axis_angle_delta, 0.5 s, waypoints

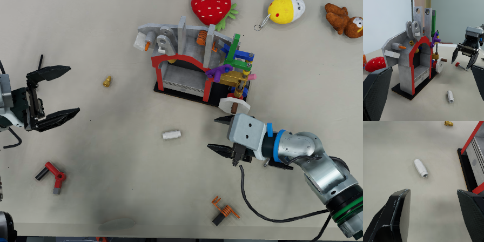R 278 -112 83, 34 80 -50, 94 -28 19, 50. L 326 156 181, 32 -94 12, -95 -32 1, 81. Camera 80 -42 663, 36 0 -93, 0 -100 0

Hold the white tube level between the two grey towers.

right position: 2.5 7.0 -2.2; rotation: -0.74 0.31 0.60 37.1; gripper: 5.0
left position: 0.0 0.0 0.0; rotation: 0.82 -0.56 0.09 0.1; gripper: 8.2
